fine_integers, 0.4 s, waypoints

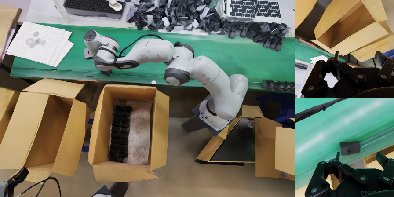R 690 -105 97, 0 -1 -100, -95 -32 0, 88. L 353 525 406, 50 -2 -87, 2 100 -1, 88. Camera 91 12 1198, 20 -17 -97, -64 -77 0
69019,-10480,9686,25529,-18231,93,8760,35260,52472,40602,263,26231,-182,8759

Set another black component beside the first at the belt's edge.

64509,-16200,9670,24201,-20009,25,8760,35260,52472,40601,263,26231,-182,8760
